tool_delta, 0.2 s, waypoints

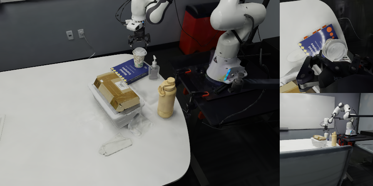R -6 755 1188, 0 100 0, 99 0 15, 88. Camera 935, 0 70 71, 100 0 0

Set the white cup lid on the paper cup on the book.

R499502500503500499499
